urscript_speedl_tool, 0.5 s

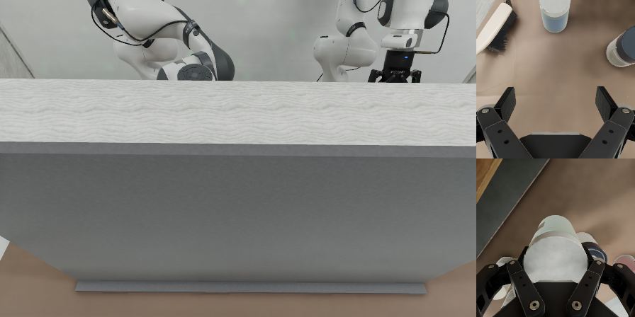R -72 686 467, 2 100 1, -67 0 74, 77. L 483 606 680, 0 88 -47, -100 0 1, 88. Camera 879, 1 80 60, 100 -1 0

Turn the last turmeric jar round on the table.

speedl(in_tool([0.032, 0.099, -0.024, 0.00, 0.00, -1.48]), a=5) # right
rq_move(147) # right
speedl(in_tool([0.000, 0.000, 0.000, 0.00, 0.00, 0.00]), a=5) # left
rq_move(0) # left
